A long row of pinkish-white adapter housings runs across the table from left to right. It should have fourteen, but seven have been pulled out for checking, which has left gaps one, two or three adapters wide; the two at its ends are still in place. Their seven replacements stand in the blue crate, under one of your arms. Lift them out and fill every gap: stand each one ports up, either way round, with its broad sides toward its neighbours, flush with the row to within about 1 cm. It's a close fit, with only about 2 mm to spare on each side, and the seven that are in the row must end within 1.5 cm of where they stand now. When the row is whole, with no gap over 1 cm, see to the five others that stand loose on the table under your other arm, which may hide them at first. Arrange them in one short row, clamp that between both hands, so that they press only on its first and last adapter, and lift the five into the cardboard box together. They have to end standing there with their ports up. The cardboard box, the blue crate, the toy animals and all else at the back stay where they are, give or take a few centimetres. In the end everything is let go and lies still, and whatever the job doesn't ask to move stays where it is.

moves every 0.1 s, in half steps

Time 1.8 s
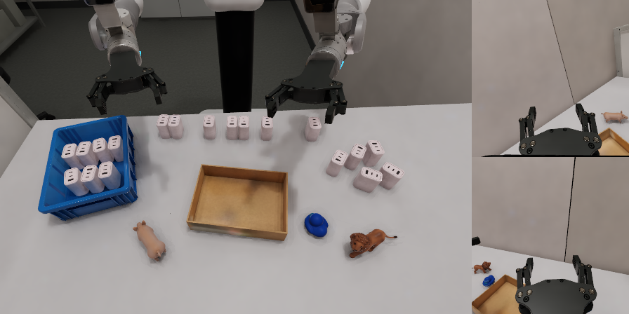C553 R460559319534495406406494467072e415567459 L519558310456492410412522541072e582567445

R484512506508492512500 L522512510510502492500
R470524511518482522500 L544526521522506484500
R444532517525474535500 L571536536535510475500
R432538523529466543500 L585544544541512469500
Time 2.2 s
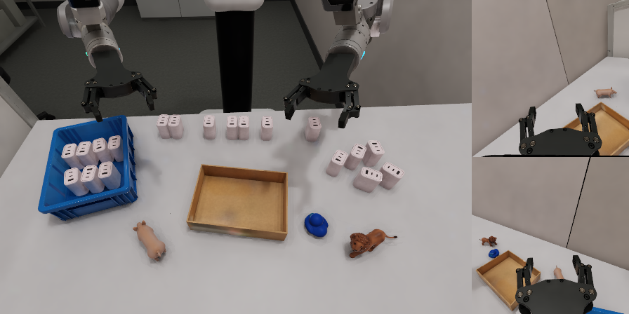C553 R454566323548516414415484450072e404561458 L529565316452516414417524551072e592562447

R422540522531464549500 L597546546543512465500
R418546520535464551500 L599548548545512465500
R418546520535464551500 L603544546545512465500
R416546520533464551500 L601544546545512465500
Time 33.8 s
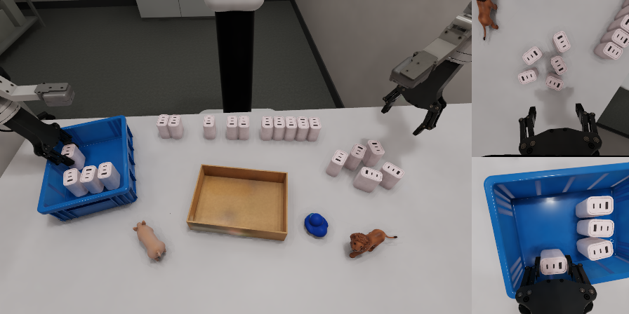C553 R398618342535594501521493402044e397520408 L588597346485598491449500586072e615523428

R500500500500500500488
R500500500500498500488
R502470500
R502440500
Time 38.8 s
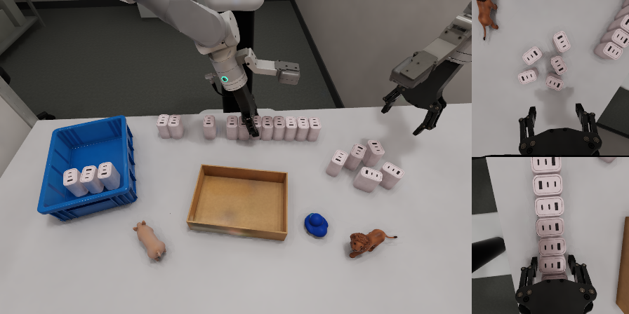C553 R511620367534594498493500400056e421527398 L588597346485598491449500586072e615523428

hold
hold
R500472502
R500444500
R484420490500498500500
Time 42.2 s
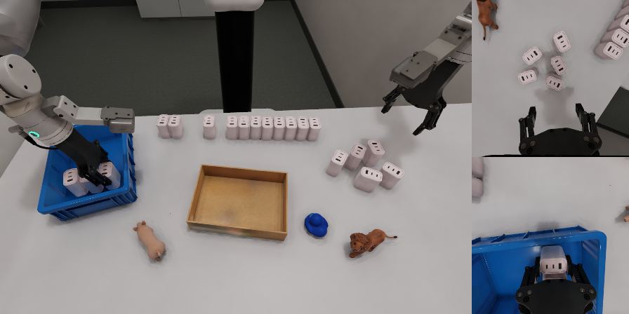C553 R424618328517598504522500403043e414518397 L588597346485598491449500586072e615523428

R500500500500500500489
R500500498500500500489
R498468500
R502438502
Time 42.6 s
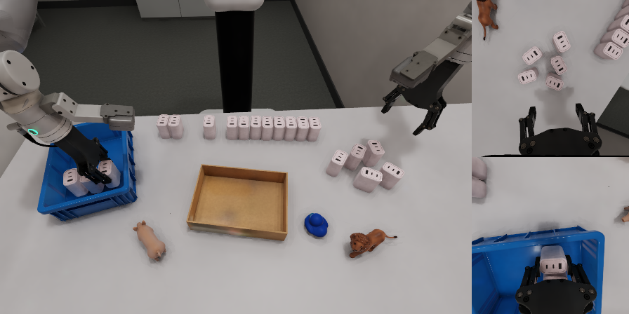C553 R424615329517598504522500402043e411516398 L588597346485598491449500586072e615523428

R498404498
R500388498
R532408521498504500490
R567436545498508500490
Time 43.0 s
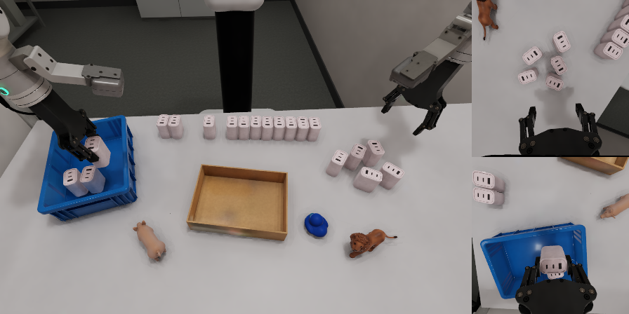C553 R428597331517599503518500402043e401504402 L588597346485598491449500586072e615523428

R594472572500508498490
R604494578500508498490e474468521
R610506586502508498490e486480512
R606508586502510502490
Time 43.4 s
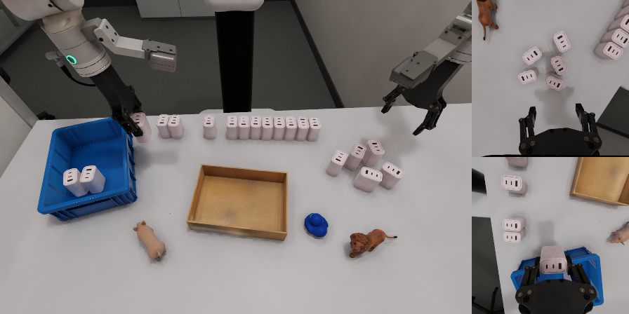C553 R448596346517599501510500400043e396498405 L588597346485598491449500586072e615523428

R608508588500510500490
R612508588500510498490
R612508588502510498490
R612510588502508498490
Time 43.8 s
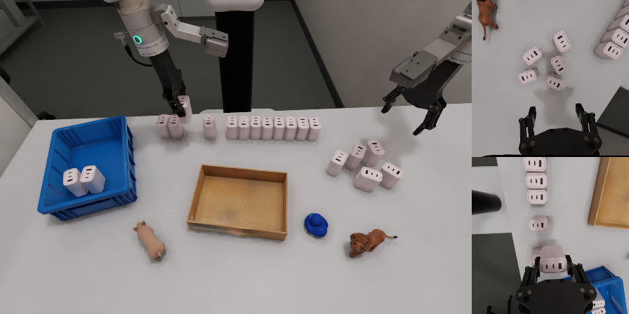C553 R470597363517599499500499400043e397502404 L588597346485598491449500586072e615523428

R604518582502506498490
R596526578502506498490
R571530560
R551532545
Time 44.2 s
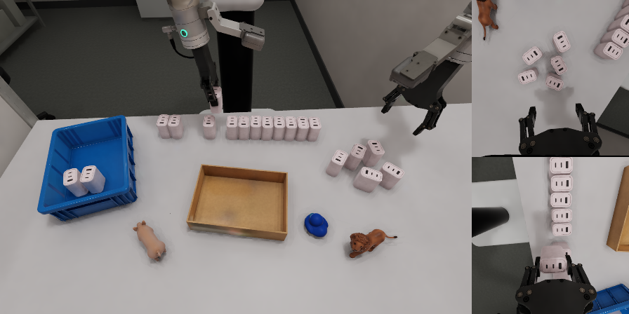C553 R486602375517598498496499400043e403511401 L588597346485598491449500586072e615523428

R524520521
R510508510
hold
hold
R500516500
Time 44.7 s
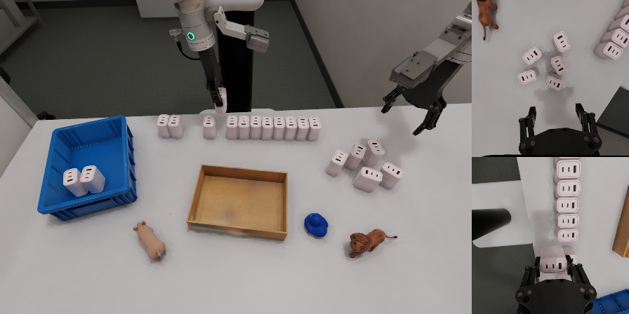C553 R488604377518598499496499400043e404514401 L588597346485598491449500586072e615523428

R500534500
R500544498
R498546494e516504492
R498536482e520494486
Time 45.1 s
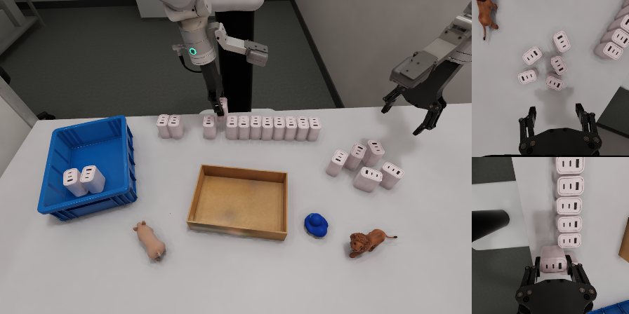C553 R488612376518598499496500400043e406516401 L588597346485598491449500586072e615523428

R497526472
R497522468
R497526470
R497526474
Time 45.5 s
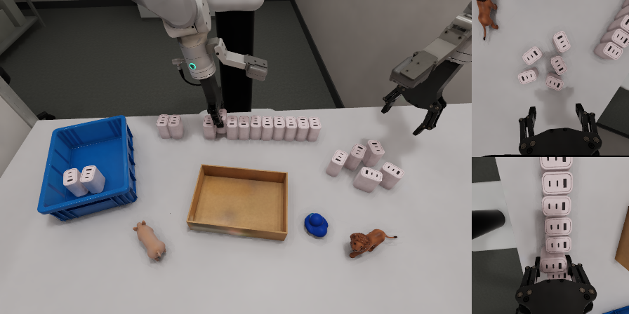C553 R488617370518598499496500400043e410516399 L588597346485598491449500586072e615523428

R498528478
R498518488
R498508496
hold
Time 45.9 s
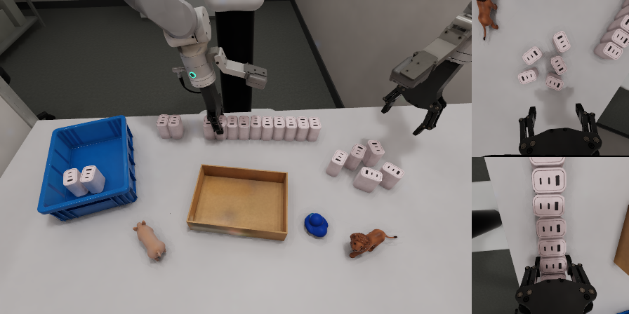C553 R487620367518598499496500400043e411517398 L588597346485598491449500586072e615523428

hold
R500502502500498500515
R500502502500498500515
R500502500500500500512
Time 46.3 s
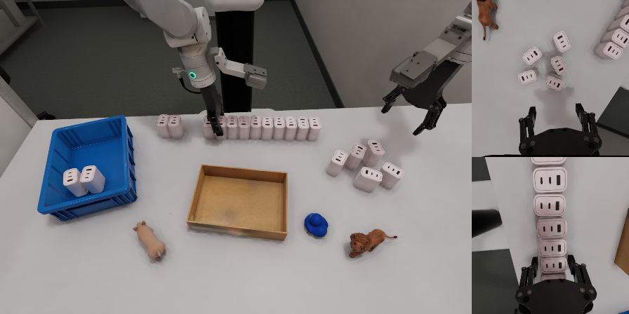C553 R487620368518598499496500400056e411517398 L588597346485598491449500586072e615523428

hold
hold
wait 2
R500470500
R500442500
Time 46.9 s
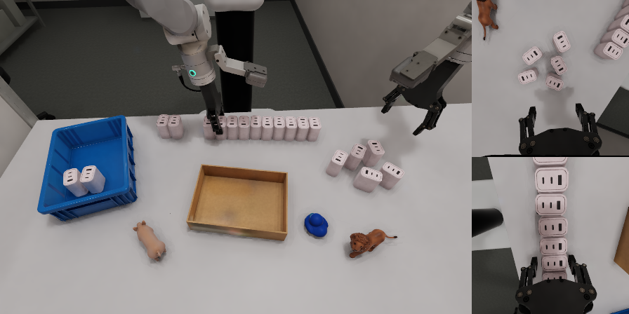C553 R487617368517598499496500400057e410515398 L588597346485598491449500586072e615523428

R486418488500498500500
R470410479
R431440455496496500500
R401474440494494500500
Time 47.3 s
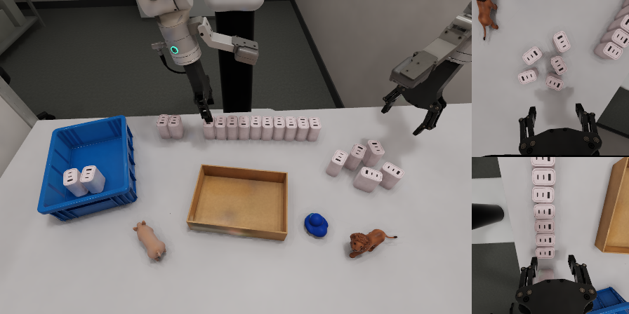C553 R479604363519598500501499400057e404505400 L588597346485598491449500586072e615523428

R383496434496496502500
R385496434496496502500
R383498432496498502500
R385500434496498500500
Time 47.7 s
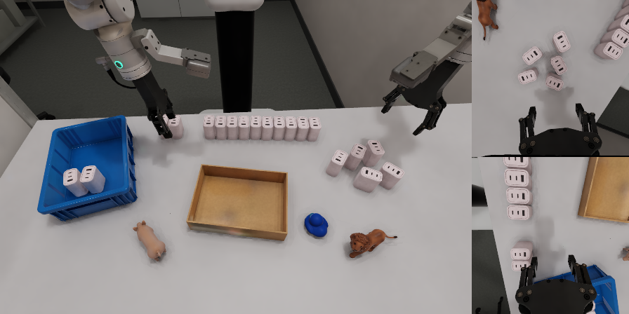C553 R457603350518598498505497400057e398501404 L588597346485598491449500586072e615523428

R385500434496496500500
R383500434498496502500
R383500434496496502500
R385502434496496502500e502522500
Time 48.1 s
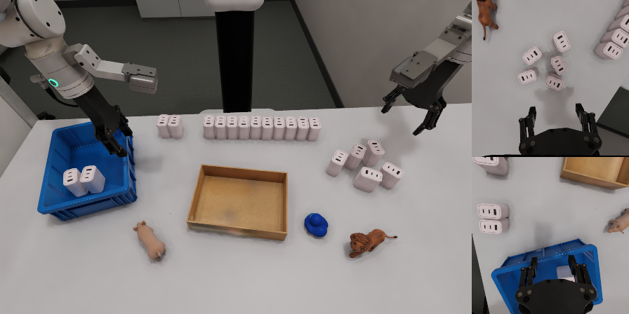C553 R434603336518598496511494401057e397501405 L588597346485598491449500586072e615523428

R389506440498498502500e512530492
R397508440498498500500
R429532458
R458552477
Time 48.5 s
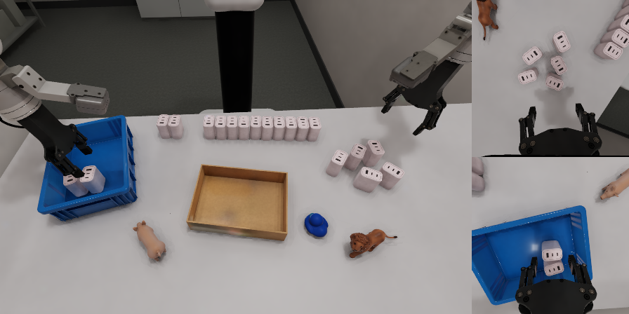C553 R416607326518598496513493401057e401508402 L588597346485598491449500586072e615523428

R488540496
R498514500
R504500498
R504498498
R504498498
R504498498
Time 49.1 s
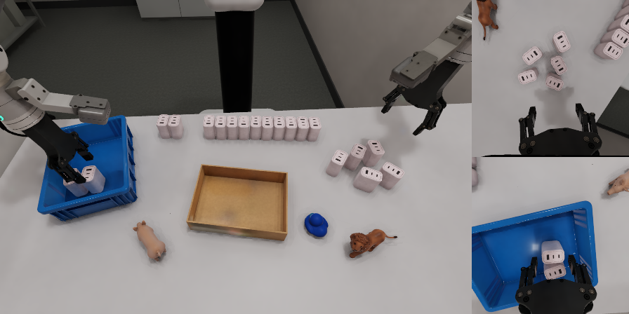C553 R415610326517598496512494401057e404511401 L588597346485598491449500586072e615523428

hold
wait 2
R500518498498498498500
R500536496
R498544502
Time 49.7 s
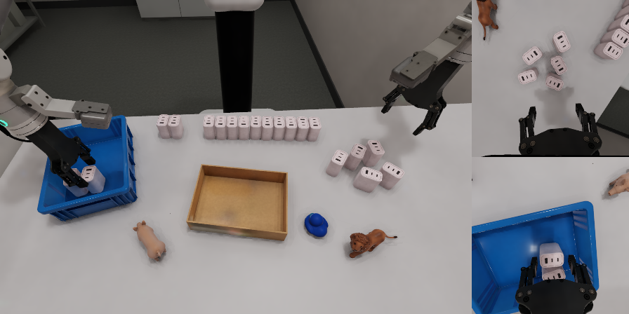C553 R416614325519598495513492401057e406514400 L588597346485598491449500586072e615523428

R500540502
R498522502502500502475
R500508502502500502475
R500500500500500500483
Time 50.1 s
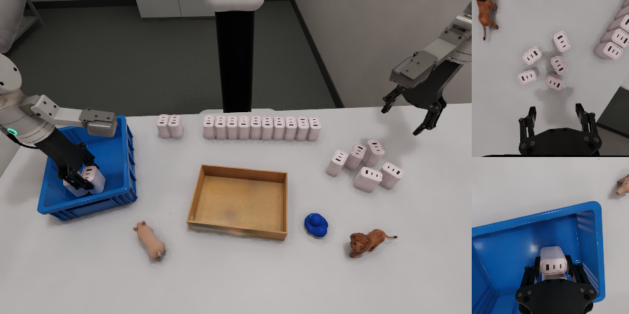C553 R416618325518598495513493401044e409517399 L588597346485598491449500586072e615523428

R498502502500500500488
R498502502500500500488
R498500502500500500488
R498474502
R498446500
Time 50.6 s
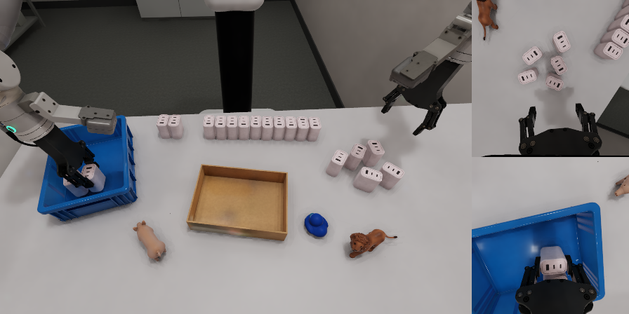C553 R416615326519598496513493401044e406514400 L588597346485598491449500586072e615523428

R498412496
R498398498
R520404512500500500490
R541420531500502500490
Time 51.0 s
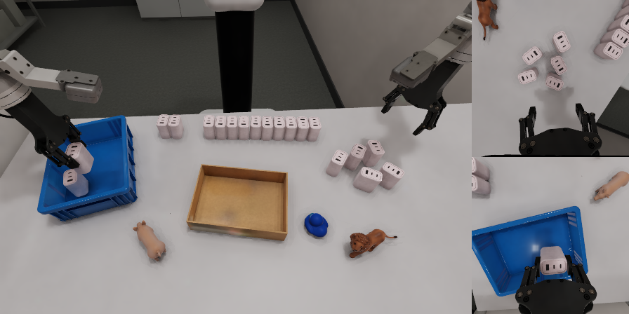C553 R419597328519598496511494401044e398503404 L588597346485598491449500586072e615523428

R571462556502504500490
R589492568502506502490
R600510580504506500490
R600508580504506500490
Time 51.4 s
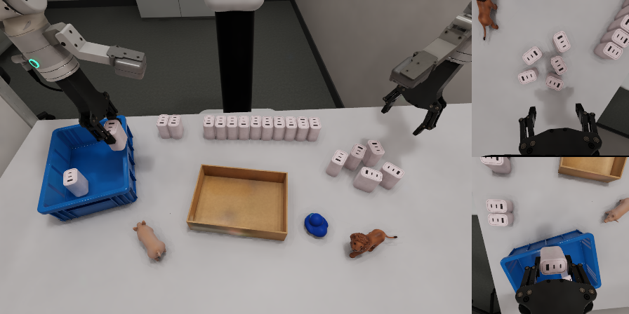C553 R436596341517598496505495400044e392498409 L588597346485598491449500586072e615523428

R598508580506506500490
R602506578504506498490
R600508578504506498490
R600510582504506498490
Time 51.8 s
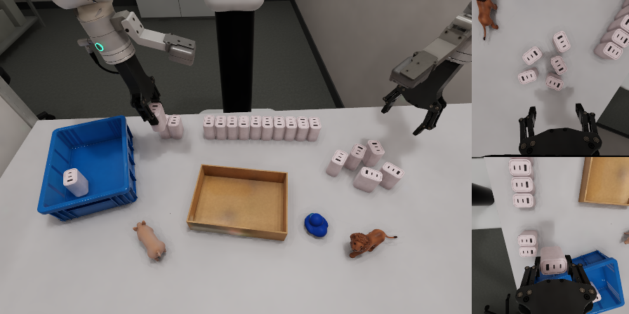C553 R455597356517598498498498400044e392499409 L588597346485598491449500586072e615523428

R590520572504504500490
R581528566504502500490
R559530547e516540488
R541530535e512536494
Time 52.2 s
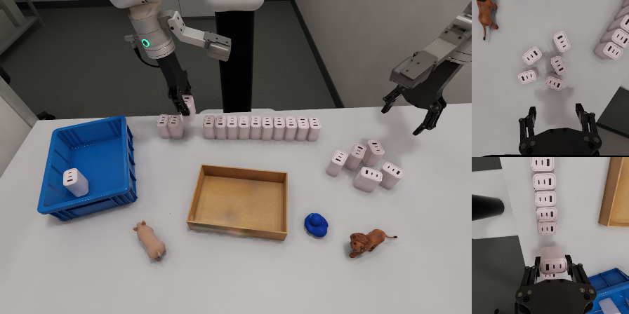C553 R469602367517599499495500400044e395505406 L588597346485598491449500586072e615523428

R520518514
R508506508
hold
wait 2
R504524502500504498490
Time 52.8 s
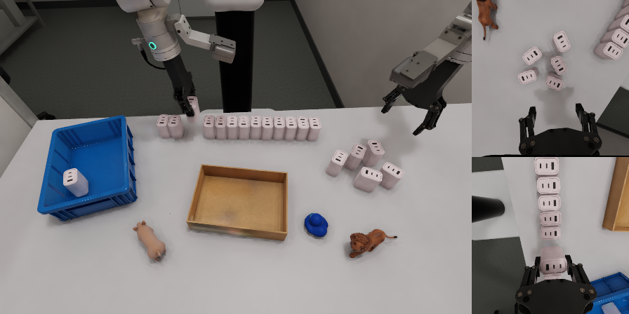C553 R471605368517598499495500400044e396508406 L588597346485598491449500586072e615523428

R504548504500508500490
R502560506
R506558504
R506552500
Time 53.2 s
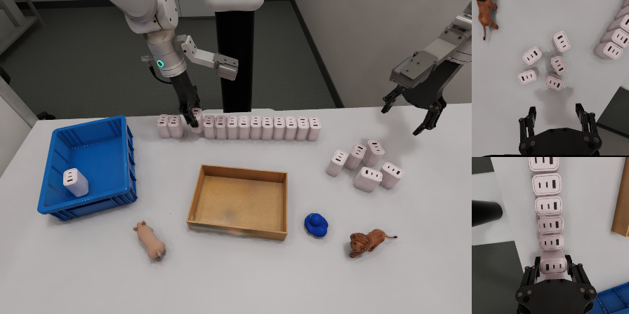C553 R472615369518598499492500400044e398514405 L588597346485598491449500586072e615523428

R506548500
R502528500
R498512500
R496502496
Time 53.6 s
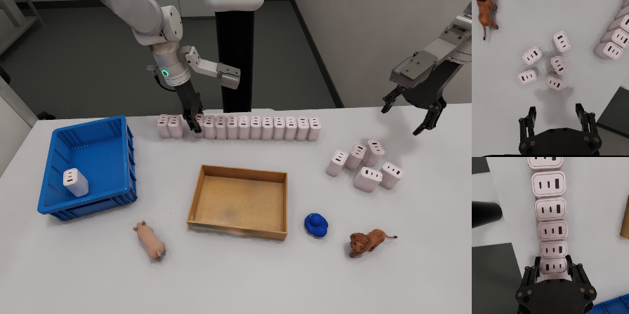C553 R473619369518598499492500400044e400517405 L588597346485598491449500586072e615523428

R496502496
R496502496
R496502498
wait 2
R498500500500500500514
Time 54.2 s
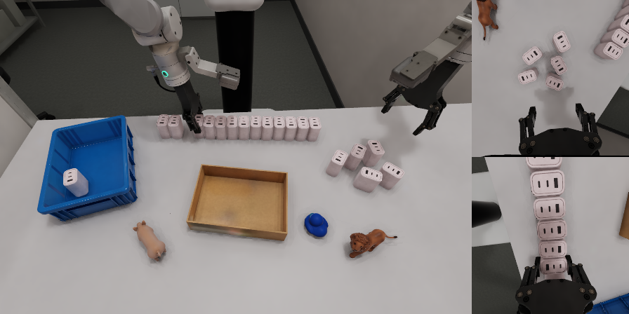C553 R473620369517598499492500400045e400517405 L588597346485598491449500586072e615523428

R500500500500500500514
R500500500500500500511
hold
hold
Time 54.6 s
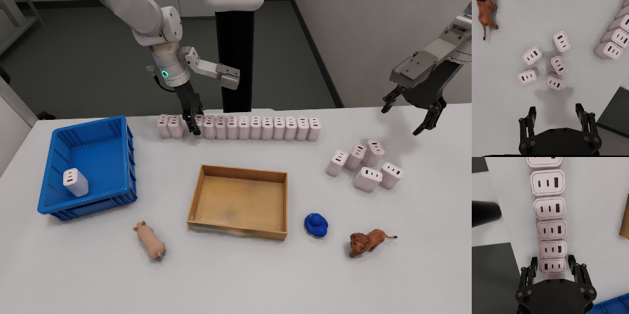C553 R473620369517598499492500400057e400516405 L588597346485598491449500586072e615523428

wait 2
R500468500
R500436500
R480414480498496500500
R459410467498492502500
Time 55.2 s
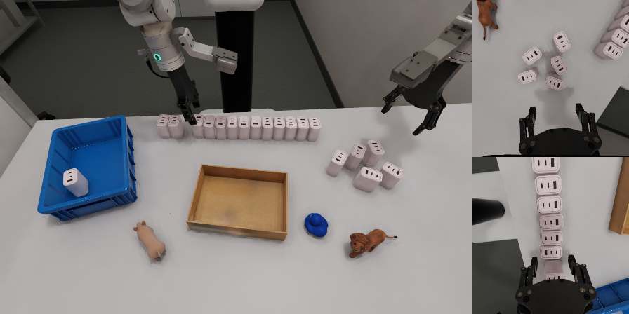C553 R470608368517599500495501400057e397510405 L588597346485598491449500586072e615523428

R417446438494486506500
R394480424494480506500
R378498419494484510500
R380498419494484510500
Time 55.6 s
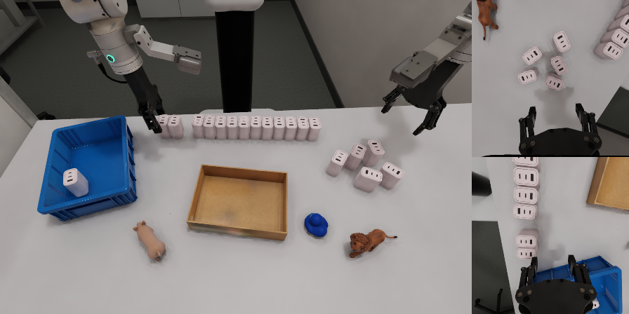C553 R450603353513599498509497400057e394501407 L588597346485598491449500586072e615523428

R382500421496482510500
R378500419496482510500
R382500419494482508500e508512494
R382500421494482508500e514518488
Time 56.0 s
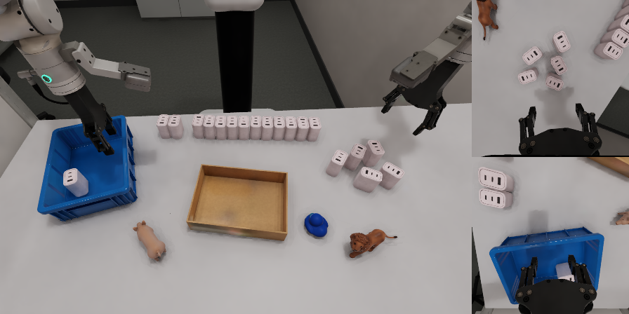C553 R426603337507600496525494403057e395501406 L588597346485598491449500586072e615523428

R388506426496484508500
R390506424496484510500
R421532448498490508500
R451556473498496504500
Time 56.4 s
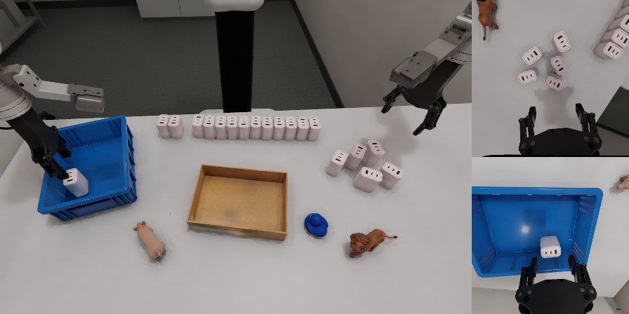C553 R408607324503600493535492407057e402506401 L588597346485598491449500586072e615523428

R482544494
R492516502
hold
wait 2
R502518498
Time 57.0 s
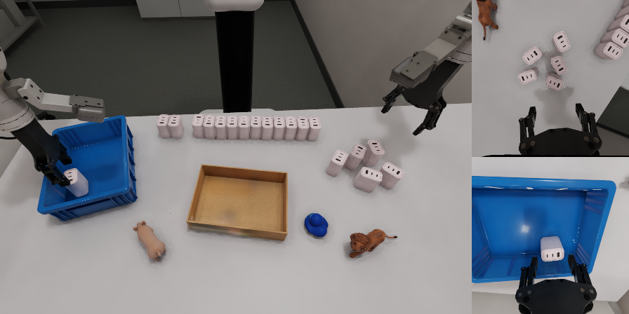C553 R406611324503600493535492407057e405511400 L588597346485598491449500586072e615523428

R500536496500496500500
R500544500
R498540502
R498524502500502500475
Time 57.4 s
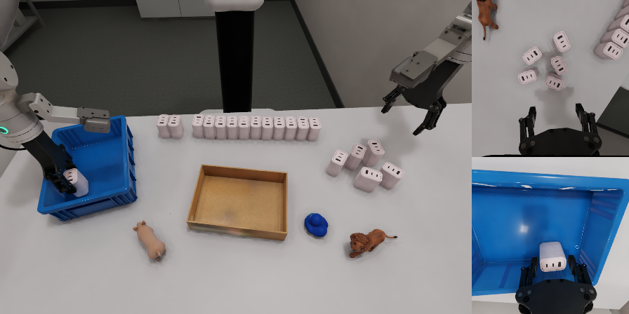C553 R406618324503600493537493407053e409516399 L588597346485598491449500586072e615523428

R500510502500502500475
R500500500500500500483
R502500500500500500489
R502500500500500500489
R502500500500500500489
R500468500
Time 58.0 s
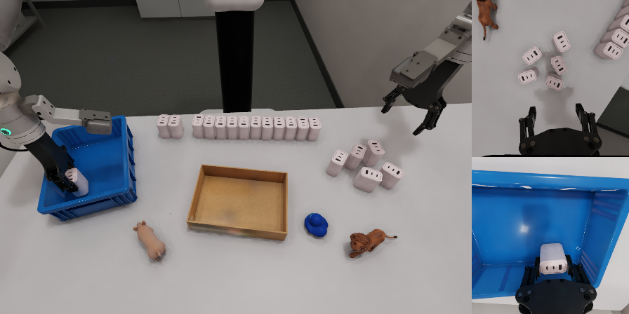C553 R406618324503600494537493407044e408515399 L588597346485598491449500586072e615523428

R500438500
R496402496
R500388498
R530408523500506500490
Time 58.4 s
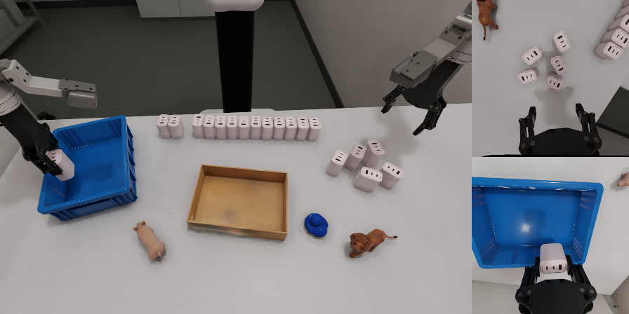C553 R407600325502600494535493407044e400504402 L588597346485598491449500586072e615523428

R561436549500514500490
R590472578504514498490
R598494590504516498490
R602508596504518498490
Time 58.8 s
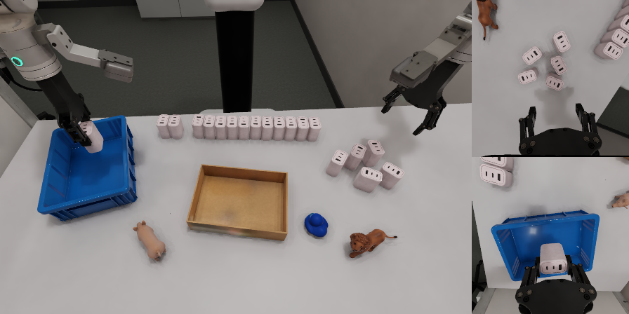C553 R423595340501600495522495403044e392497409 L588597346485598491449500586072e615523428

R602508596504518498490
R602508596506518498490
R604508594506518498490
R604510594504518500490
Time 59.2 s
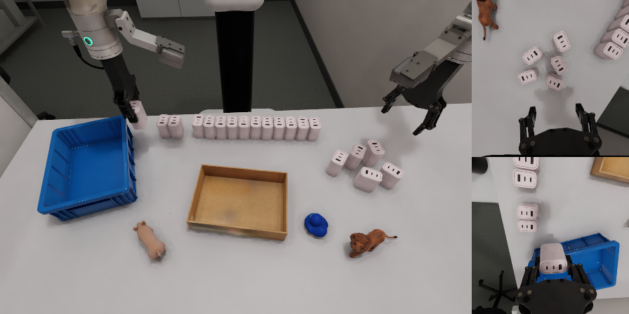C553 R443597358500600497507497400044e391497410 L588597346485598491449500586072e615523428

R604510596504518500490
R598518592506514498490
R588526584504510498490
R565532563504504498490
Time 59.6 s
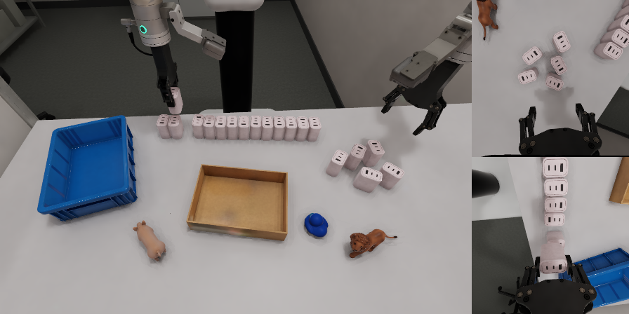C553 R460601374500600498496498400044e394504407 L588597346485598491449500586072e615523428

R545534547
R522520522
R510508514
R502500504
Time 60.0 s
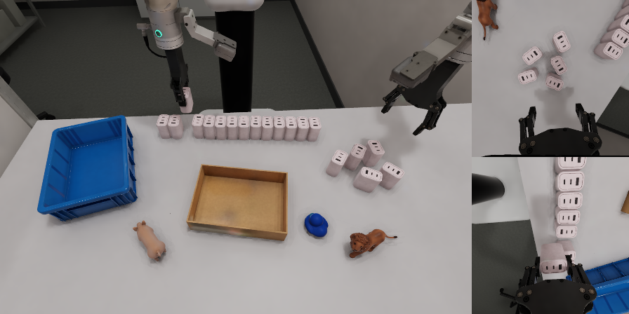C553 R464604378500600500497500400044e396508406 L588597346485598491449500586072e615523428

R502500504
R502500504
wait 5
R500516500500504500490
R498534500500508500490
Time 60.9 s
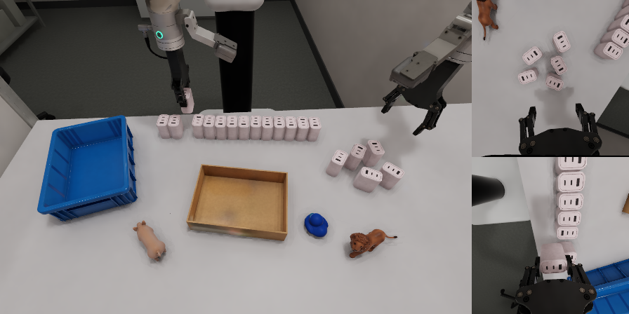C553 R465606378501600499495499400044e396510406 L588597346485598491449500586072e615523428

R498544498
R498544494
R498536480
R497528470e520494482
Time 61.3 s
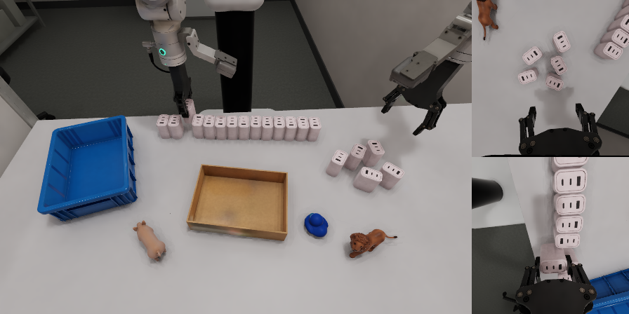C553 R465614376501600501493501400044e398514405 L588597346485598491449500586072e615523428

R495526466e522490480
R493524466
R495526472
R497528476
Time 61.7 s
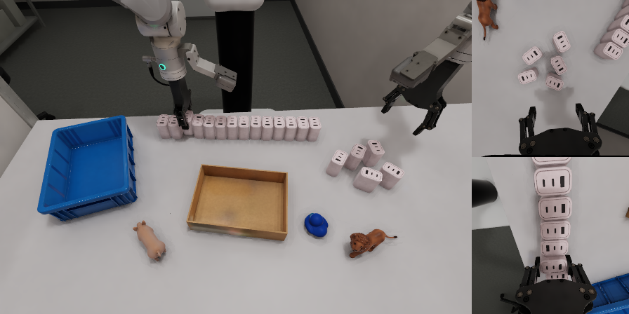C553 R465618370501600500493500400044e402514403 L588597346485598491449500586072e615523428

R496518488
R494508494
R496502498
R496502498
R496502498
R496502498
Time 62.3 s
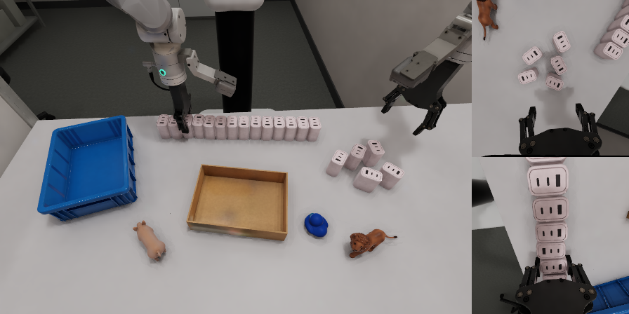C553 R464620369501600500493500400044e403514402 L588597346485598491449500586072e615523428

hold
hold
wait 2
R500500500500500500515
R500500500500500500515
